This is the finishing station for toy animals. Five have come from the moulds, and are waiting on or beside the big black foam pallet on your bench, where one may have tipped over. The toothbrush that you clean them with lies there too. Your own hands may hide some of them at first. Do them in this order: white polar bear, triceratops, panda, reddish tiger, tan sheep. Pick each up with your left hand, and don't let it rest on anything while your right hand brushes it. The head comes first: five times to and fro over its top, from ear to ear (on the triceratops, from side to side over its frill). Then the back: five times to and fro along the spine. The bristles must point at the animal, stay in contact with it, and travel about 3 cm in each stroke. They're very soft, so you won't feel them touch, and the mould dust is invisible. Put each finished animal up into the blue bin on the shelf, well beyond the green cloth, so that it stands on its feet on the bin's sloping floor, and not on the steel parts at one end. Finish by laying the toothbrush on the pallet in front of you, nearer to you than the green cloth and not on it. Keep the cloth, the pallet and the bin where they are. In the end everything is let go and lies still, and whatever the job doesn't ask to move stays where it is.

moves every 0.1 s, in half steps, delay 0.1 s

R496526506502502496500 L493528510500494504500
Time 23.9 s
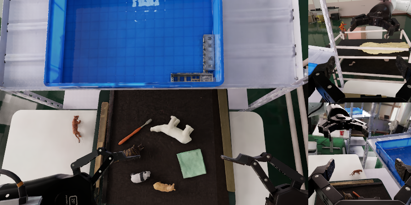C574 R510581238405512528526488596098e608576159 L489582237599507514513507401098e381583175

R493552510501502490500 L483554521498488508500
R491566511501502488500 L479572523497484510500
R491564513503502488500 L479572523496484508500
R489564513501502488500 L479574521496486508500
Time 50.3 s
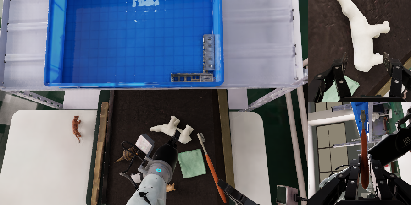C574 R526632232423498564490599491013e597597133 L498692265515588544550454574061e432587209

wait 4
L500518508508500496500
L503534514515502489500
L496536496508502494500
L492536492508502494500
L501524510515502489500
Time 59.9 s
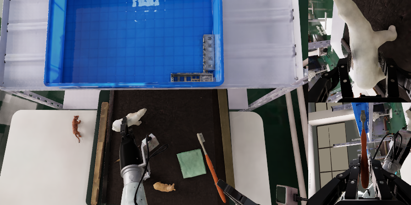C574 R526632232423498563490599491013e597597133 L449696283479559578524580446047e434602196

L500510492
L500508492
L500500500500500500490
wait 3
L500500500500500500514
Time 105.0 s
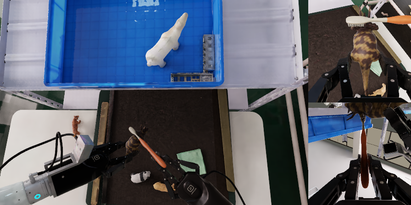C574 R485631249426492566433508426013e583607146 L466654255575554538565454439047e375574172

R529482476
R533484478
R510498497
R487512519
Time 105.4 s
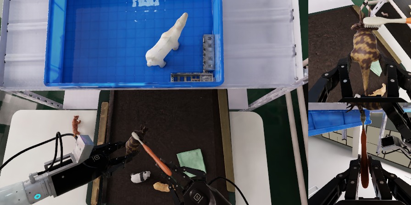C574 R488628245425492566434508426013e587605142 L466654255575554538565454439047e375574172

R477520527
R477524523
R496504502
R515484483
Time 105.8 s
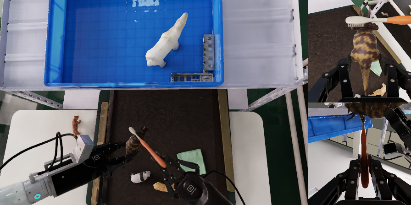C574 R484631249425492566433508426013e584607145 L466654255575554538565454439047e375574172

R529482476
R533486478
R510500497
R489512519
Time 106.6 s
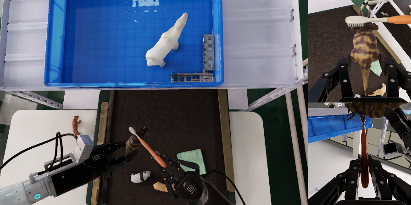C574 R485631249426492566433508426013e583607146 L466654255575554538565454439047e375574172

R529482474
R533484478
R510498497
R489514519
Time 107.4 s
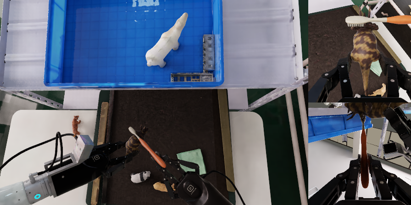C574 R484631249426492566433508426013e583608146 L466654255575554538565454439047e375574172

R529482476
R531486480
R521492489
R502490504
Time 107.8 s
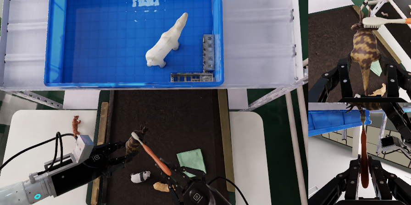C574 R488628245425492566434508426013e588605142 L466654255575554538565454439047e375574172

R487484513
R486492509
R490502503
R490510499
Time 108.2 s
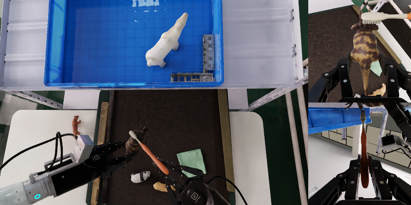C574 R486626246425492566434508426013e588605142 L466654255575554538565454439047e375574172

R492514496
R490512497
R492510496
R496508498
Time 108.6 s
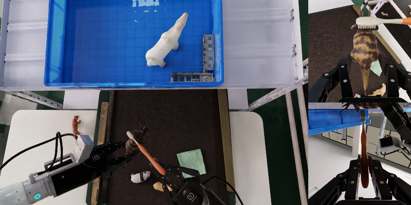C574 R484627245425491566433508426013e586606142 L466654255575554538565454439047e375574172

R500506500
R502504500
R502504500
R502504500
hold
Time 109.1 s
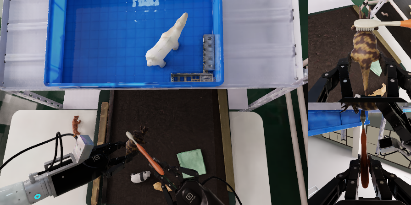C574 R483628245425492566433508426013e585607142 L466654255575554538565454439047e375574172

hold
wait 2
R499510490
R499520482498500502490
R506518492
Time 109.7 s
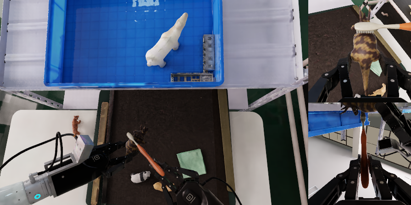C574 R484630244426492566433508426013e585607141 L466654255575554538565454439047e375574172

R512508507
R500502498
R483502479
R472502469
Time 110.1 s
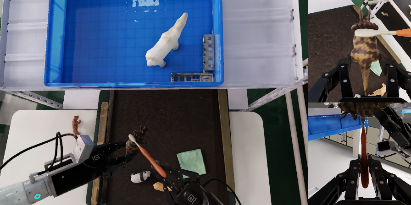C574 R484632243426492566433507426013e584608141 L466654255575554538565454439047e375574172

R474502471
R496498496
R517496523
R530494534
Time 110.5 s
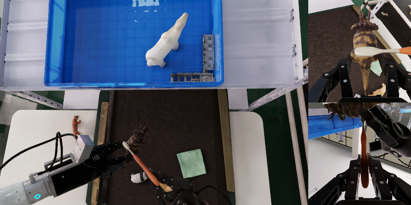C574 R481632239425492566433507426013e582608138 L466654255575554538565454439047e375574172

R530496532
R508498508
R487502483
R474504469
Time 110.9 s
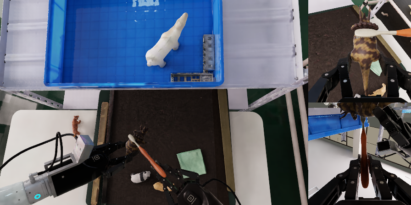C574 R484632243426492566433507426013e584608141 L466654255575554538565454439047e375574172

R474504471
R496498498
R517494523
R530494534
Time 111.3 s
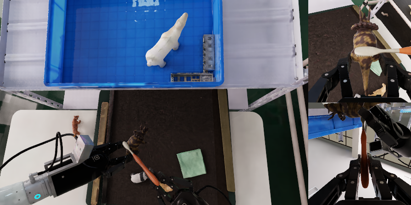C574 R481632239425492566434507426013e582608138 L466654255575554538565454439047e375574172

R530496532
R506498506
R487502483
R474504469
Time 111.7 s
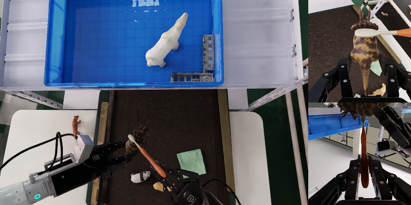C574 R484632242426492566433507426013e584608141 L466654255575554538565454439047e375574172

R475502473
R496500498
R517496523
R530494534
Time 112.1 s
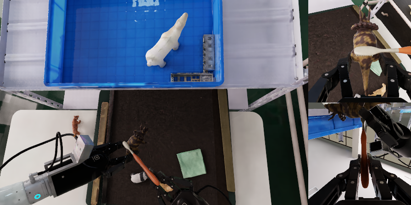C574 R481632239425492566433507426013e582608138 L466654255575554538565454439047e375574172

R530494530
R508498506
R487502483
R474504471
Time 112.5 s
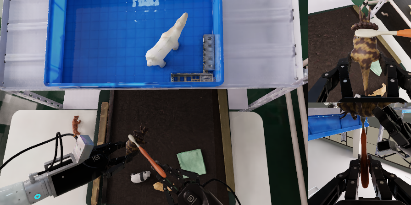C574 R484632242426492566433507426013e584608141 L466654255575554538565454439047e375574172

R474502471
R496498496
R517494523
R530494534
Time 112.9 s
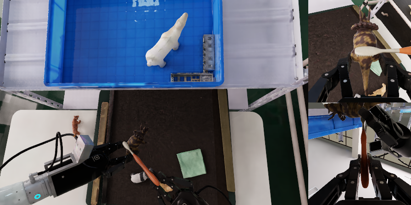C574 R481632239425492566434507426013e583608138 L466654255575554538565454439047e375574172

R530496532
R506500506
R487502483
R474504469
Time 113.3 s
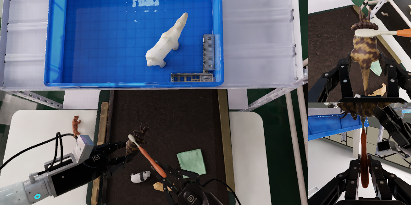C574 R484632242426492566433507426013e584608141 L466654255575554538565454439047e375574172

R475502473
R496498498
R517494523
R530494534
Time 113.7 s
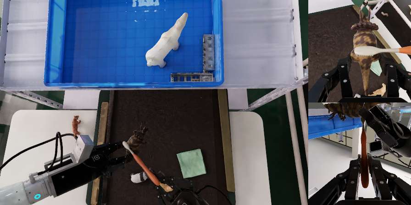C574 R481632239425492566433507426013e583608138 L466654255575554538565454439047e375574172

R530496532
R509488518
R490480503
R476464501
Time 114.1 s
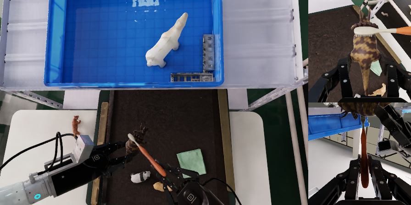C574 R483630244425492566433507426013e584607141 L466654255575554538565454439047e375574172

R474454509
R486468507
R500492502
R506504504
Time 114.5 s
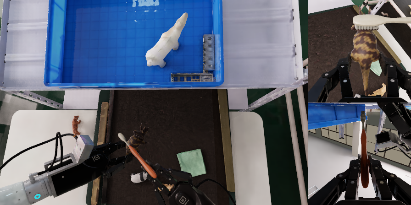C574 R479623244425491566434507426013e585607140 L466654255575554538565454439047e375574172

R504500504
R502498504
R502498504
hold
hold
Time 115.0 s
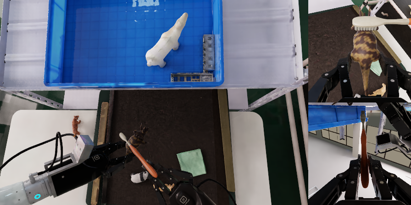C574 R479624244425492566433507426013e586606140 L466654255575554538565454439047e375574172

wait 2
R521490489502498500490
R545480478502498502490
R558486471 L501480512
R562494469502502502490 L499462524504498502490
R557500473 L500454528506500504490
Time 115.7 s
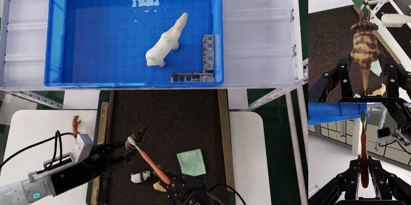C574 R489621240425490566434507426013e591602137 L466652257575554539565454440047e374573172

R553514475500506500490 L498450530506500504490
R555524475498508500490 L498438538508500506490
R555532473498508498490 L500430540508500506490
R555530475500508498490 L498426544510500505490
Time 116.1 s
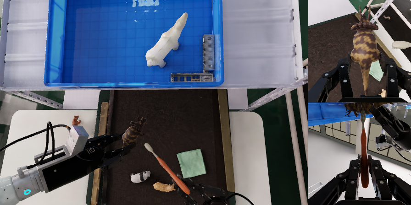C574 R500624235428490569431507428013e594599131 L466642262573556541567458439047e373567174

R553532473498510498490 L498426544510502505490
R551532473498510498490 L500430540508502506490
R529518484 L501432546510500505490
R510506495 L503434550512500505490
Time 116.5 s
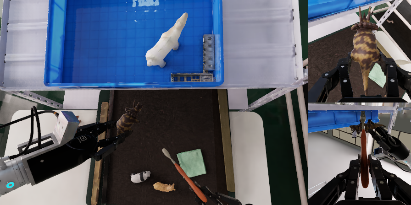C574 R510630230432492573426508433013e594598126 L464629271570556544569463437047e373562178

L505436548510500505490
L505446556510496507490
L506454566513494509490
L508456568514496507490
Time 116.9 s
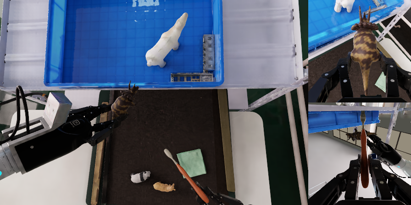C574 R511630230433492573426508433013e594598125 L463619281566557549572471437047e375558183

L510468572514494507490
L506484576513490509490
L510488572515492509490
L514488571515492509490
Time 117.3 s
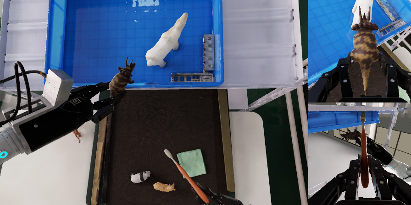C574 R511630230433492573426508433013e594598125 L463615296558556559578481440047e379555189

L512496571515490509490e526484535
L516494569515490509490e528484537
L514492571517488511490
L516494573517488513490
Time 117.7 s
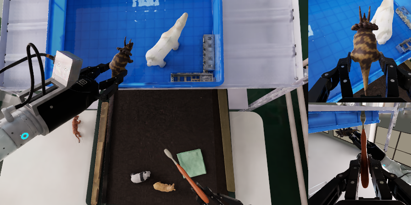C574 R511630230433492573426508433013e594598125 L462616309549555567584491446047e383554195

L521502563515492513490
L523518557509492512490
L519540553503492510490
L516542539501494510490
